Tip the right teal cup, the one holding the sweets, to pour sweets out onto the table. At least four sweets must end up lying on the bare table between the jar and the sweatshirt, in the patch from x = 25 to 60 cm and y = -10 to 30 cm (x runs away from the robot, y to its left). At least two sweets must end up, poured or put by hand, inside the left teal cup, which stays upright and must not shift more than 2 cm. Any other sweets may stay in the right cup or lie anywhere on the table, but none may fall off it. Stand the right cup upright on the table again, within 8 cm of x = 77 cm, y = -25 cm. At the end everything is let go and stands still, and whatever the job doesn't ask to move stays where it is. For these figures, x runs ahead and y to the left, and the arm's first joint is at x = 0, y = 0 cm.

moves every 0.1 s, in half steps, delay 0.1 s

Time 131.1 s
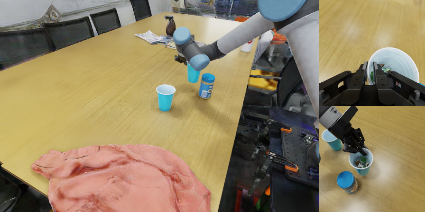C537 R551612505527571565596481481011

R500344500
R500370500
R500392500
R500418500
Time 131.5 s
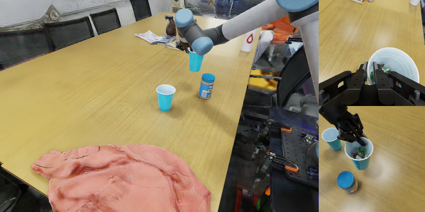C537 R551595505527571565596481481011

R500438500
R500454500
R500464500
R499472502
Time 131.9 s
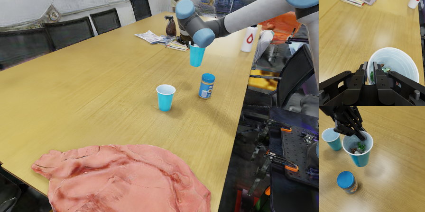C537 R551588504527571565596481481011

R499478502
R499482502
R500484500
R500486500
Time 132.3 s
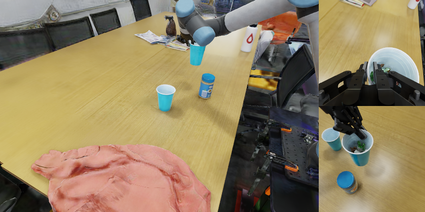C537 R550587505527571565596481481011

R500486500
R500490500
R500494500
hold
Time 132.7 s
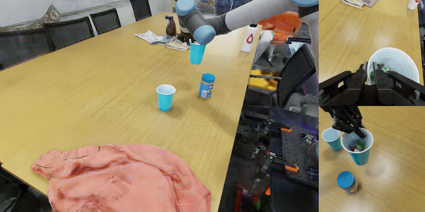C537 R550585505526571565596482481011

hold
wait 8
R497508494498498499490
R487522473492490493490
R474542438482476483490
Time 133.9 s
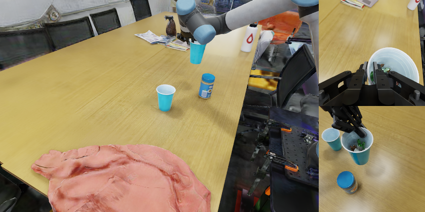C537 R550585504526571565597482481011

R459568396470460472490
R446592348457444461490
R441612302444430452490
R443628260436416442490
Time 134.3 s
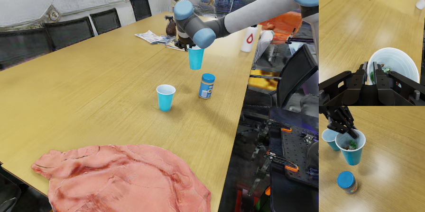C537 R546592494525575561596471497011

R459600303448432454490
R469606276443422451490
R485612251436414447490
R491588297449430456490
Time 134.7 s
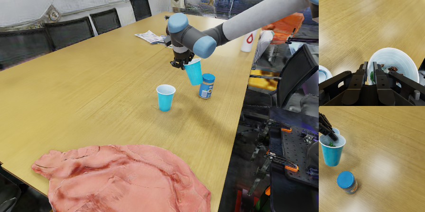C537 R540607468524584549582455535011

R509596266442420452490
R528598242436414447490
R529576291448430458490
R547578266441422454490
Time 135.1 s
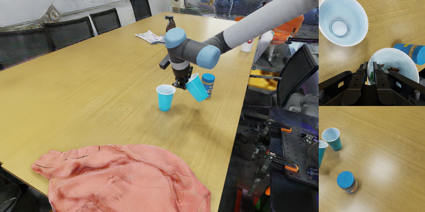C537 R540619441528589536555454570011

R566576256437418452490
R557558306449434463490
R573556294444430461490
R585550296444430461490
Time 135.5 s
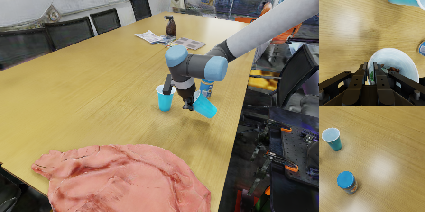C537 R546628414535590524521467592011

R598546294442430460490
R602538307444434461490
R593530337452444467490
R575520379463458476490
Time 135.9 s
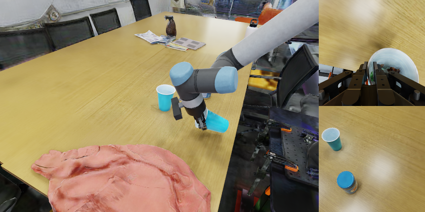C537 R557634390545588515490489599011

R550510420476474485490
R530504453487484491490
R516502475493492496490
R509500487
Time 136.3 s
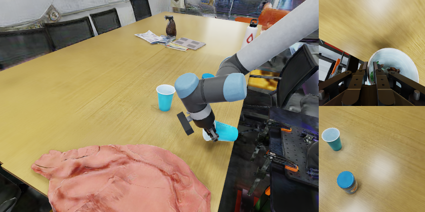C537 R564636379550586510476502597010

R506498494
R503498495
R502498496
hold
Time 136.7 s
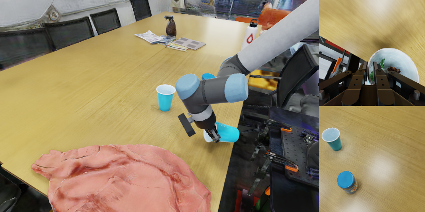C537 R564636378550586510475503597010

hold
R494498499501500482490
R488498501503500465490
R481496501504500450490
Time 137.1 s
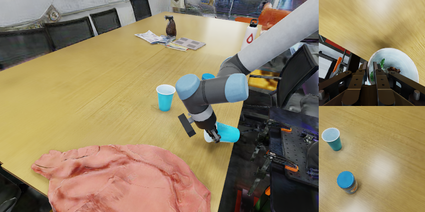C537 R565636377552585510475504597010

R477496501505500441490
R476496503505500437490
R478496504505500437490
R483496511504500443490
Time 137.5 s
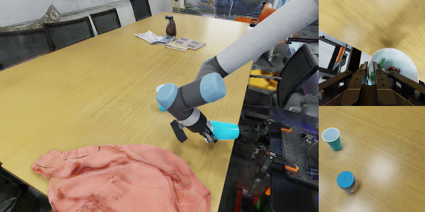C537 R562635377570571511477508597010

R489498517504500450490
R497498526504500463490
R505500532504500472490
R511502538502500480490
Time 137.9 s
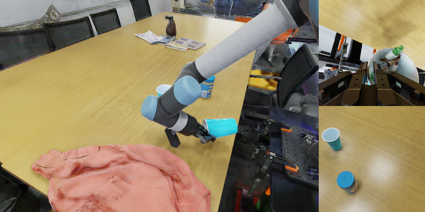C537 R561634378583555512479511597010

R516502543501500485490
R519504544502500488490
R521504545501500489490
R522504548501500489490
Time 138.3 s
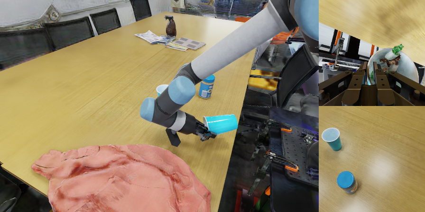C537 R563634383587549512479512597010

R522504548500500491490
R522504548500500491490
R522504548500500491490
R524504547500500491490
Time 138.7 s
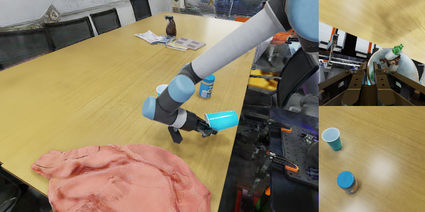C537 R565634388588545513480513597010

R524504547500500491490
R524504547500500491490
R524504547500500491490
R524506547500500491490
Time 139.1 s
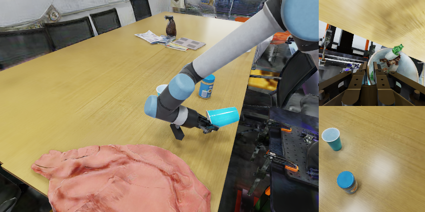C537 R568634393590543513480513597010

R524506547501500489490
R525506546501500489490
R524504547501500489490
R524504547501500489490
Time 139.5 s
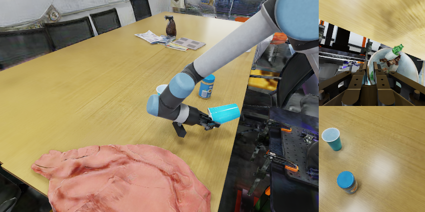C537 R571634398591539513480513597010

R524504547501500489490
R523504549501500489490
R522504548501500489490
R522502548500500487490
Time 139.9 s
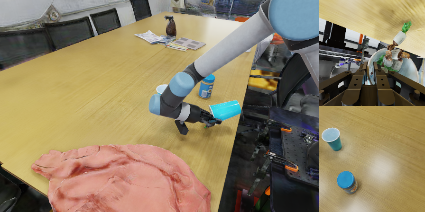C537 R574634403593535513481514597010

R522502548500500487490
R522500548501500485490
R520500547501500485490
R518494546502500480490
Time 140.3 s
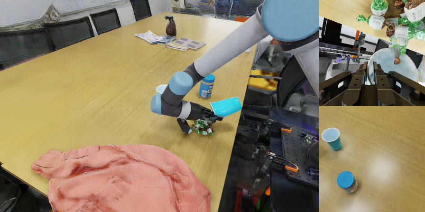C537 R576633409594530513482515597010

R515490544502500479490
R510482540503500474490
R508476536503500470490
R504478527503506490490
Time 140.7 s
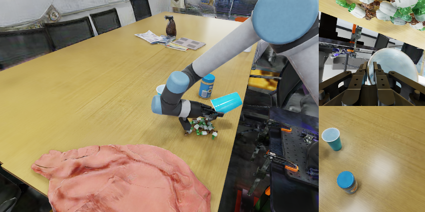C537 R578632413597522514483516597010

R503484520505510512490
R501488512505514532490
R499490506507516547490
R499488502506518556490
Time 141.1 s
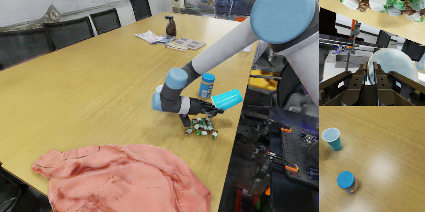C537 R579629416597523511486514598010

R497484501509518559490
R497480496508518561490
R497474494509518564490
R496468486509518564490
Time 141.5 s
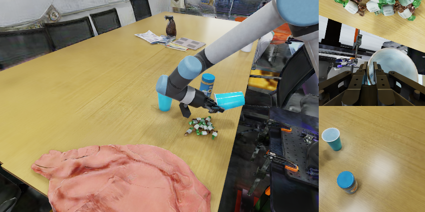C537 R579627415589545505491508599010

R496464482509518564490
R495462475509518564490
R495460472509518564490
R495460468507518563490
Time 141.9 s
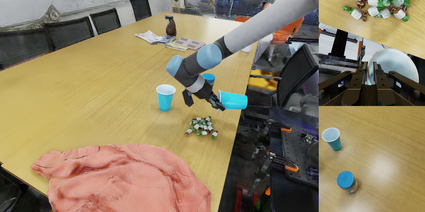C537 R578623413574567500497503600010

R494462465507518563490
R493462462508518561490
R493464462510518562490
R492466459510520562490
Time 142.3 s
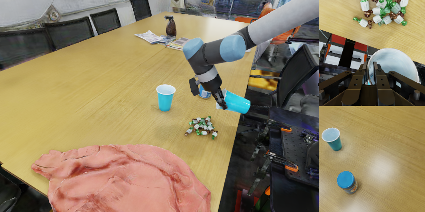C537 R577618408554584498504500600010

R492466459509520564490
R492470459509520564490
R493472462507518563490
R494476469508516557490
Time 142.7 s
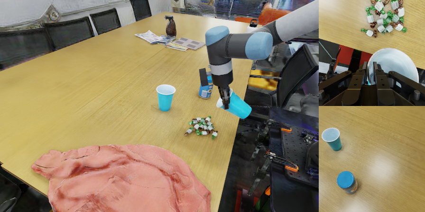C537 R577614403530595498512499599010

R495482477507514549490
R495486484506512540490
R497490489503510531490
R497494494504508522490
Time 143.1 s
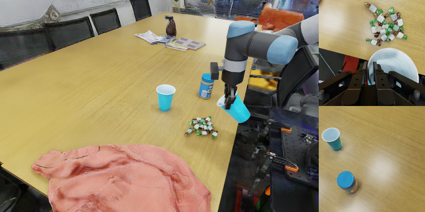C537 R576611399509600499518499598010

R497496496502506517490
R498498499501504510490
R499498502502502505490
hold
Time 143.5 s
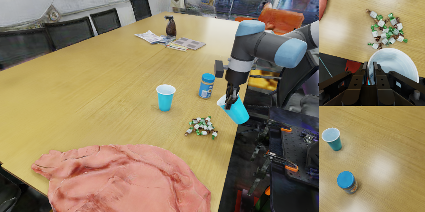C537 R576611398501600500521500598010

hold
hold
hold
hold
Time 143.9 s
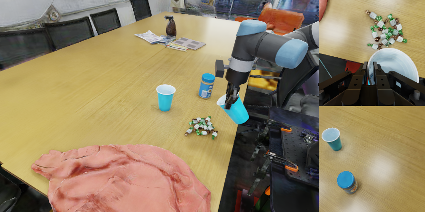C537 R576611399500600500521499598010

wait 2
R492500511501502503490
R472498544506506506490
R440494595511514513490
R404490657519522519490
R372492720526530528490
R392494687523524524490
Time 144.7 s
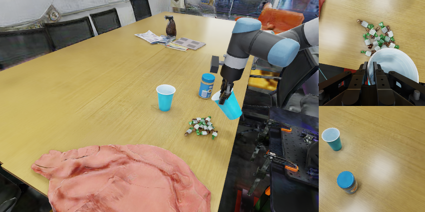C537 R570610408496600505526496596010

R379500728528530529490
R370510762532534533490
R395510714526528528490
R390522750532532533490
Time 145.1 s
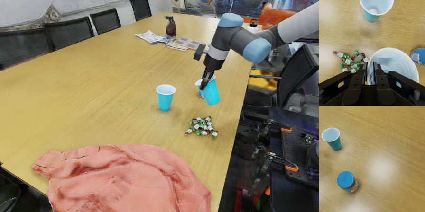C537 R555610435486597517539489592010

R392536771535534537490
R415532720527528530490
R419544738529530534490
R427554740531532535490
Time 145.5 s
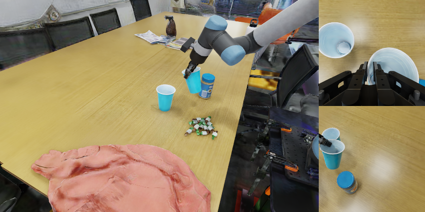C537 R542613465476592532552484584010

R436566745532532538490
R448570731532530538490
R462566696528526533490
R475554643522520526490
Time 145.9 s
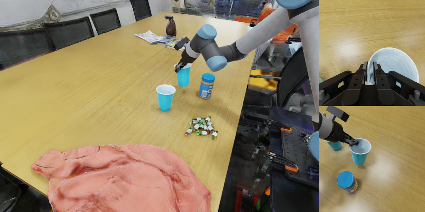C537 R534620494468582547565482574010

R487538591514512517490
R493524551509508509490
R496514525504504505490
R498508512
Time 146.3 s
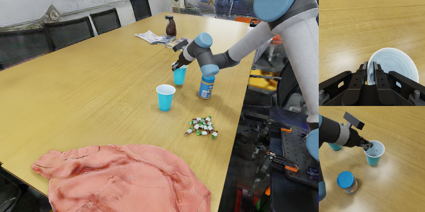C537 R532625507465576555571483569010

R497504505
R498502504
hold
hold
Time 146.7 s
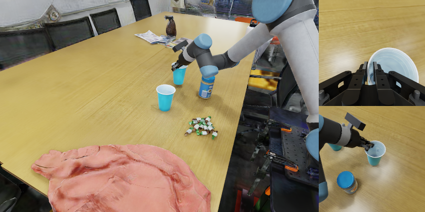C537 R532625508465575556571483568010

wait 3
R501510498
R501518498
R500524500
R500528500
R500528500
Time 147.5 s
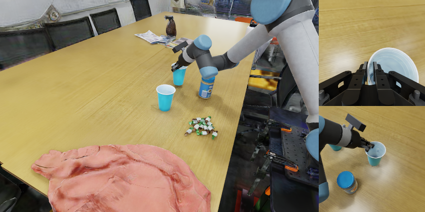C537 R532627508465575556572483568010

R500526500
R500520500500500500520
R500516500500500500520
R500510500500500500520
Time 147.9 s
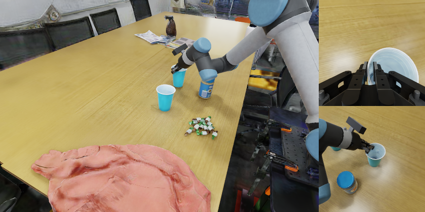C537 R532630508465575556571483568010

R500506500500500500520
R500494500500500500514
R500484500
R500470500
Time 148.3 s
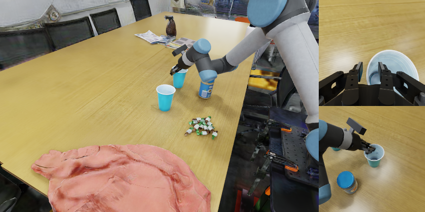C537 R532631508465575556572483568030

R500458500
R498438499500498500500
R499424497
R502408480498490495500
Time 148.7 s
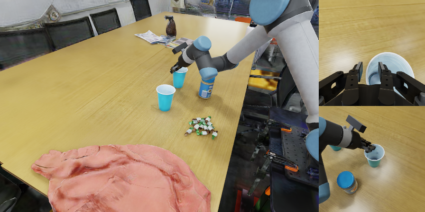C537 R532627508465575556571483568031

R506396464498484492500
R509390437497478489500
R513388414496474486500
R516390395494472485500
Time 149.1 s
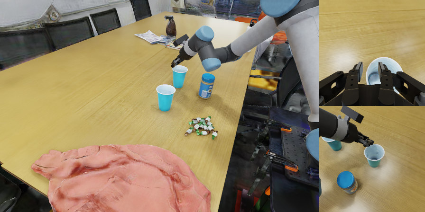C537 R532616505464577553567482572031

R516394382495470484500
R516402379495470484500
R515410381495470484500
R514428398496472486500
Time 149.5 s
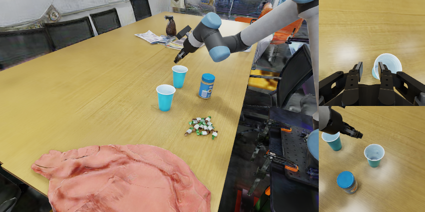C537 R534604492464580547557479579031

R511444417495476488500
R508460439496480491500
R505470453498484492500
R503478465498488495500
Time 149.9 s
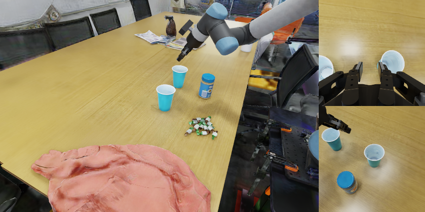C537 R536597482464583542548478585031

R503484474499492497500
R501488482
R500492487
R500494491
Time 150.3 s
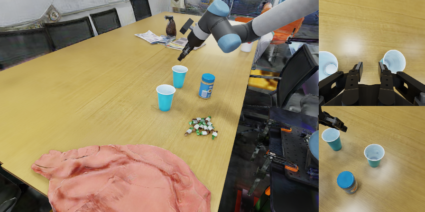C537 R536595480464584540544477587031

R499494493
R499496493
R498496495
R500498496
hold
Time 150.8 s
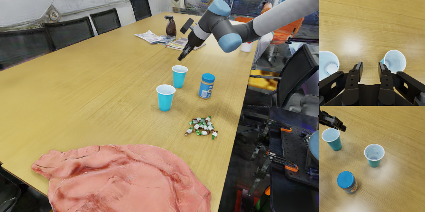C537 R536594479463584540544477587031

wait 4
R498508492500496496500
R495532468499486490500
R490566431496472478500
R489606385493454467500
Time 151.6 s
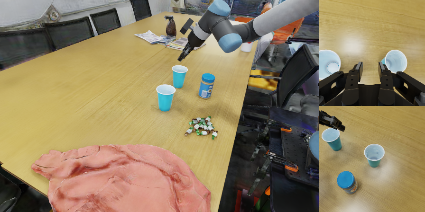C537 R536595477463584539541477588031

R492642339489434453500
R500670298487418445500
R504640334488432455500
R517646314486424454500
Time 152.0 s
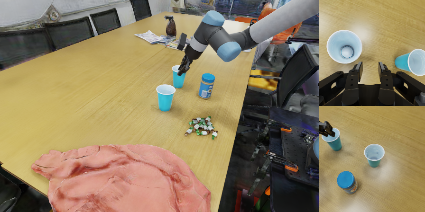C537 R534610460470591528515475596031

R531648301485416453500
R547656280482408449500
R541622324483426459500
R551616325483424459500
